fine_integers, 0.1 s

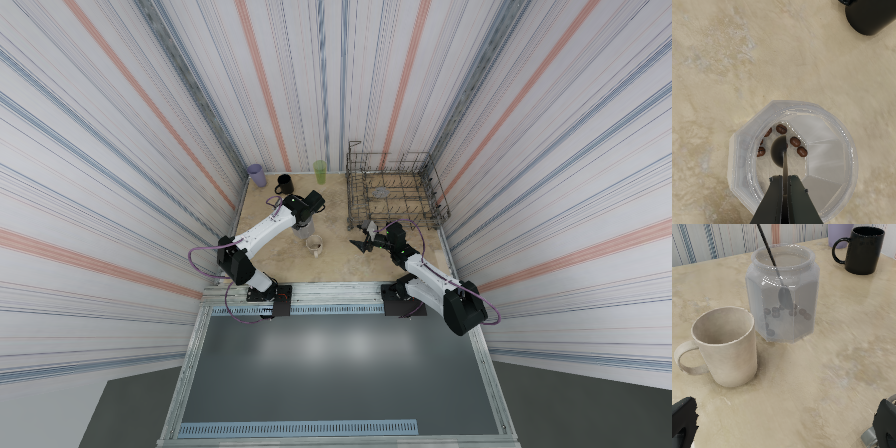R 220 -87 178, 42 86 -28, 90 -44 -1, 80. L 296 187 218, 51 39 -77, 82 -49 29, 3. Camera -167 -2 954, 49 0 -87, -1 -100 -1
22010,-8724,17813,-17854,-11003,-13358,7981,29558,18733,21750,-24506,-15519,-10443,259

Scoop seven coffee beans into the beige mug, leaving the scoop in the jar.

22005,-8725,17799,-17858,-10997,-13346,8044,29075,19172,21751,-24338,-15406,-10325,0
